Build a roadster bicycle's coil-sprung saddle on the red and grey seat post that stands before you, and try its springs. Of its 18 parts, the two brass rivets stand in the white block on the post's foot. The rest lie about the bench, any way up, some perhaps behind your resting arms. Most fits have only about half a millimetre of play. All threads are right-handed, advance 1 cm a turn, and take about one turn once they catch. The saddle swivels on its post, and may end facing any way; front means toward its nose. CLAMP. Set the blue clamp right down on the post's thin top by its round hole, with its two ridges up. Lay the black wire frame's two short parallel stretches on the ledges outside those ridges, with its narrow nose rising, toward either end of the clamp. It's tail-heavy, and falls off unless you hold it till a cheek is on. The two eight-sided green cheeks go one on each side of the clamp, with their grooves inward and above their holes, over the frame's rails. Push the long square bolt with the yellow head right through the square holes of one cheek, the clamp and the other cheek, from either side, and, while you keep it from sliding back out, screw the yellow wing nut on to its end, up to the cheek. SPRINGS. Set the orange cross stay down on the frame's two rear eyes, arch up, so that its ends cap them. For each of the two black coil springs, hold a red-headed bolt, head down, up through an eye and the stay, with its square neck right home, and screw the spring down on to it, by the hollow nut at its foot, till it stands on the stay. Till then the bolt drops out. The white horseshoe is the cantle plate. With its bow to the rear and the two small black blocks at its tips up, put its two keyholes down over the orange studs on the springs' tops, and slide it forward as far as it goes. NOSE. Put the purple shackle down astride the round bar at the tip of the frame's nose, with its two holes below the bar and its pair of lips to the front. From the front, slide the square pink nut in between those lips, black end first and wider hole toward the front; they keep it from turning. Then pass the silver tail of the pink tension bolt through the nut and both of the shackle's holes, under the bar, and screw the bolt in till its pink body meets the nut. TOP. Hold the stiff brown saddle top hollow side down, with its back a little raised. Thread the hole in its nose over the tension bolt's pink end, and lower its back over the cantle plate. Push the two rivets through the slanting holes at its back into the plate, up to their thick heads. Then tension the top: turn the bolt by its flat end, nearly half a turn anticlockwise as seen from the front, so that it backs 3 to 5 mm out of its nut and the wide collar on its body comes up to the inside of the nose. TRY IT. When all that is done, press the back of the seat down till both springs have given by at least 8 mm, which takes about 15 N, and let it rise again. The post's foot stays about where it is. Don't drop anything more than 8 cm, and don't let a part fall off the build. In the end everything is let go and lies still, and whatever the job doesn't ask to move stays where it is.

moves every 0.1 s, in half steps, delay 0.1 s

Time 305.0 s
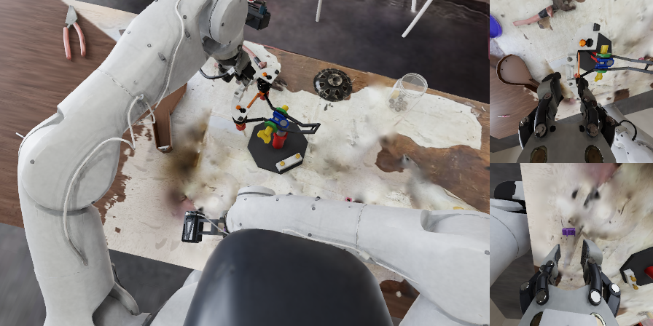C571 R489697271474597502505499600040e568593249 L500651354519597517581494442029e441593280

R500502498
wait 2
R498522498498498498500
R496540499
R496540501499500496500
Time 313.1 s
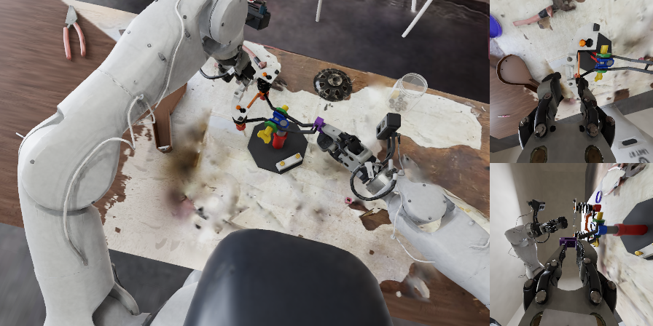C571 R546655323433505574507600500021e627636210 L500651354519597517581494442029e441593280

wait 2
R502506500
R502512500
R502512500
R500512500
R500512500
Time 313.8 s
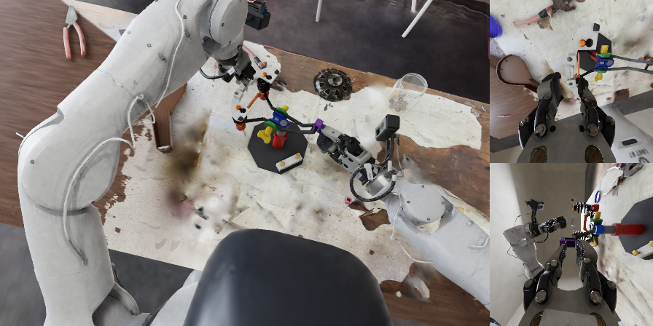C571 R546657323433504574507600500021e628636210 L500651354519597517581494442029e441593280

R500512500
R502512500
R502514500
R502514500
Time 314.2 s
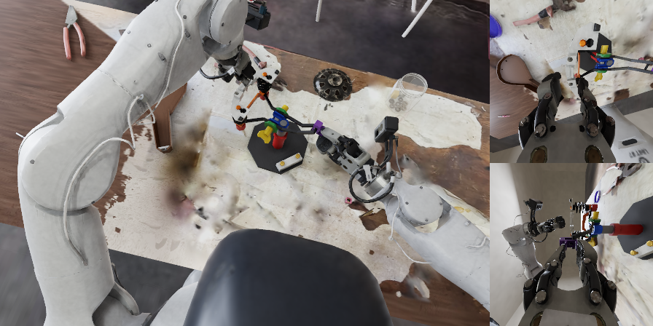C571 R546659323433504574507600500021e627636210 L500651354519597517581494442029e441593280

R500514500
R500514500
R500514500
R500508502
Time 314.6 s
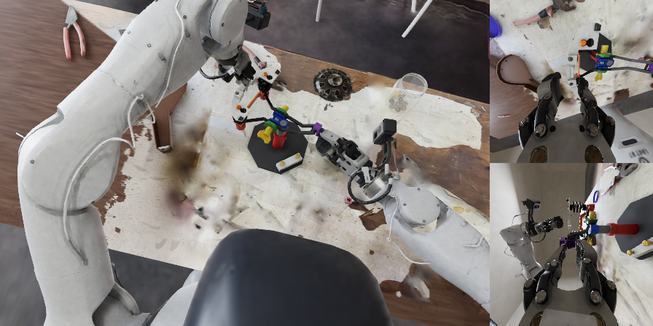C571 R546662323433504574507600500021e627637211 L500651354519597517581494442029e441593280

hold
hold
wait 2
R500500500500500500514
R500500500500500500510
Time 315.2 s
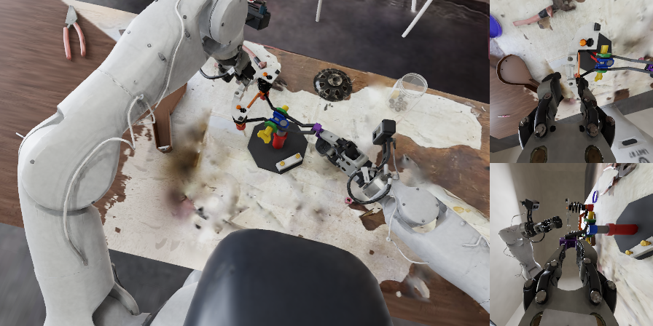C571 R546662323433505574507600500022e627637211 L500651354519597517581494442029e441593280

R500500500500500500508
hold
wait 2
R512498487
R520498479
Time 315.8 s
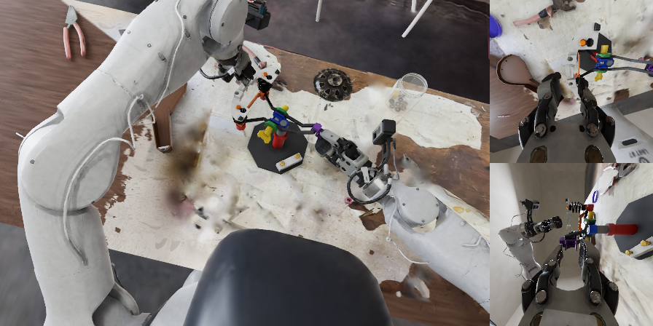C571 R547662323433505574507600500031e628637210 L500651354519597517581494442029e441593280

R520498477
R509498486
R508498488
R507496486
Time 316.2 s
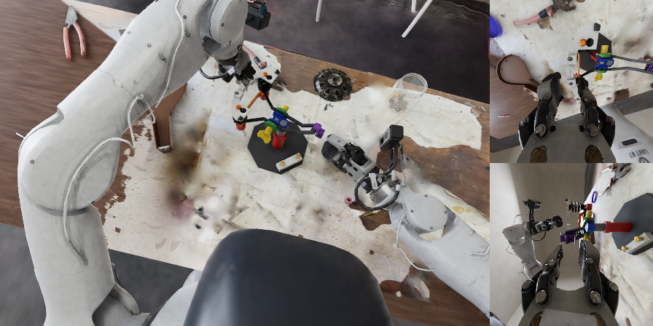C571 R550662320433505574507600500031e628638205 L500651354519597517581494442029e441593280

R509496486
R507496486
R507498486
R507498486
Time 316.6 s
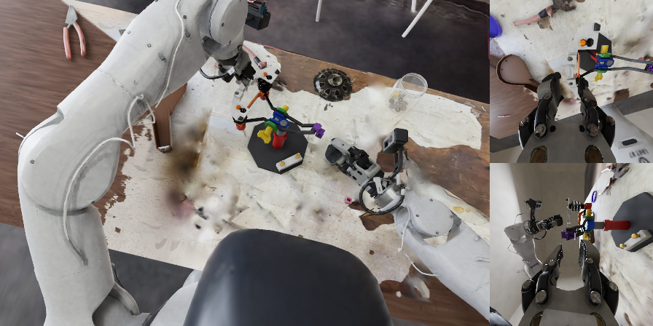C571 R552662317433505574507600500031e629638202 L500651354519597517581494442029e441593280

R506498490
R501498496
hold
hold
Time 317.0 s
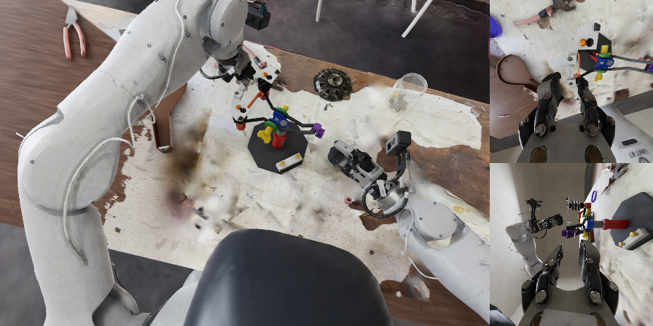C571 R553662316433505574507600500031e629639200 L500651354519597517581494442029e440592280

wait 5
R507510492494498491500 L522498479498504490500
R512522487488494482500 L544494456496506482500
R512514491490494482500 L541490454497506484500
R515514493490494482500 L543488452497508484500
R516516490488494480500 L548488449498508480500
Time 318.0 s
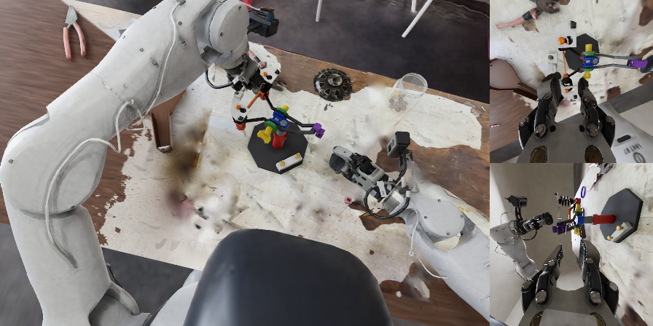C571 R554666313431519570519598492031e629638198 L507650347529595514578485439029e436591279

R517514492490496482500 L541490454498506482500
R515512493492494481500 L541490452496506482500
R516518490489492478500 L546490449496508480500
R515514495490494482500 L541490454499508484500
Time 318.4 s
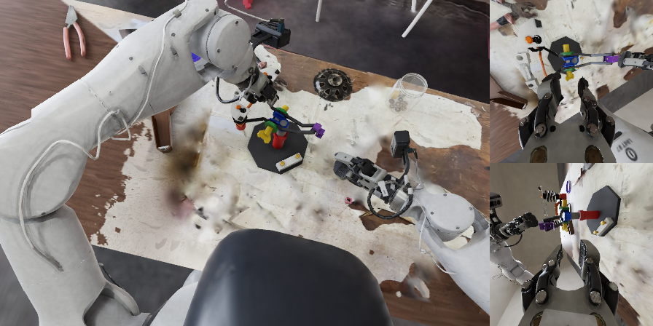C571 R557671310432535564533593485031e629637197 L516648337543590510572473436029e431590278

R515512493490494482500 L541490452499506484500
R514518491487494478500 L548490447496508480500
R513512493490494482500 L541492452496508482500
R513512493490494482500 L541492454496508482500
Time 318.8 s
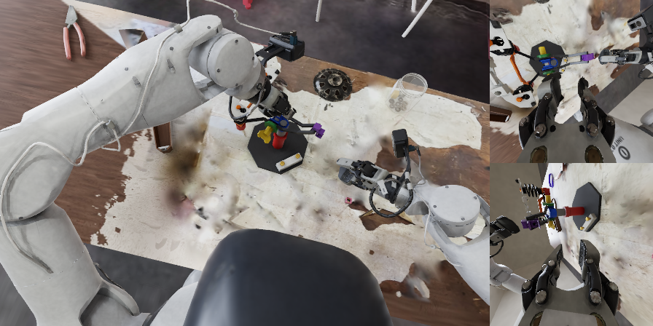C571 R560675308435551557547585478031e629635199 L525646328555584506565463433029e427590277

R516518490490494480500 L546494447496508480500
R512516491490494482500 L543496452497506484500
R514522491487492478500 L521500473498504492500
R518526488484490473500 L505500493
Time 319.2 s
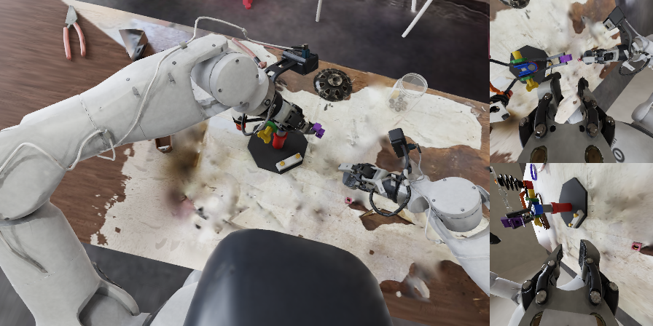C571 R563679305441564549560575474031e629633201 L533645319564577502557454431029e425591277

R519528486483490471500
R519526486483490471500
R519528484482490471500
R519528486482490471500e490484537
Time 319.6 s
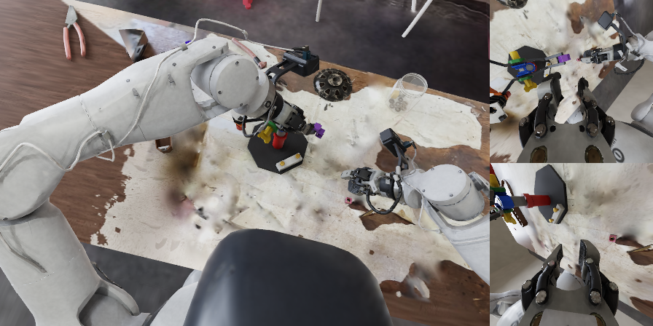C571 R567686302453581535577557470031e627628207 L534645319565576502556454431029e425591277

R519528486483490471500e488482537
R515528486483490471500
R519530484482490471500
R519530484482490471500
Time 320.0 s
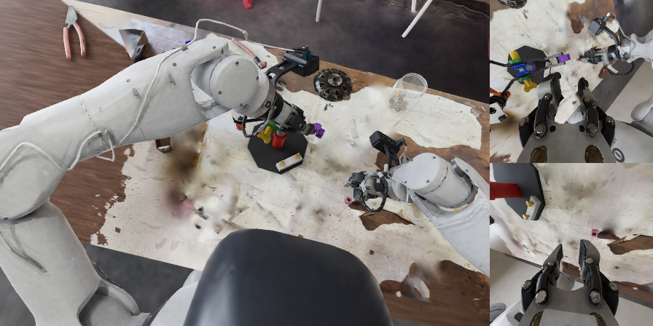C571 R571692298470593520589535470031e624623215 L534645319565576502556454431029e425591277

R517528486484490473500
R514522489485492477500
R512518491488494482500
R507510496494496489500
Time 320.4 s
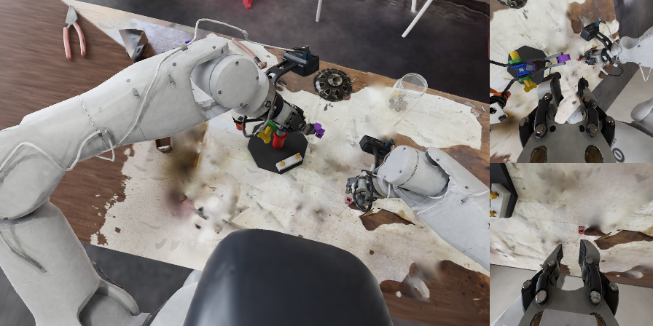C571 R574697295486599507595515473031e620618222 L534645319565576502556454431029e425591277

R507508496496498491500
R507508496496498491500e483476514
R507510494494496491500e481472516
R510508498494496489500
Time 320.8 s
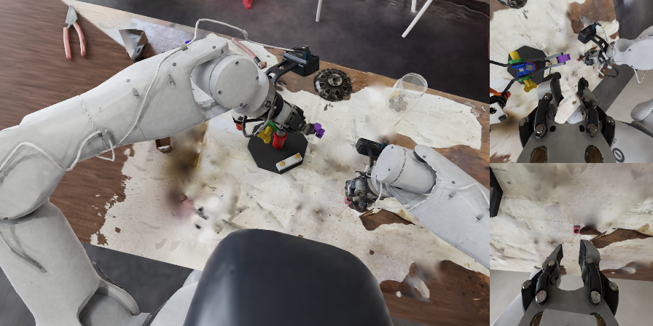C571 R575699293493600503597508475031e617615226 L534645319565576502556454431029e425591277

R507508496494496489500
R507508496496496491500
R506506499497498495500
Re491488506
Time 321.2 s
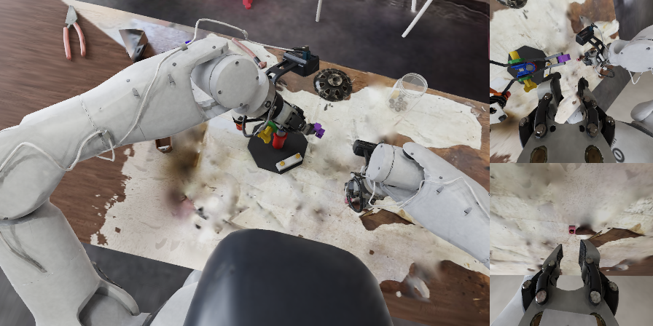C571 R577701292499600499597500478031e615612229 L534645319565576502556454431029e425591277

Re492488502
hold
hold
hold
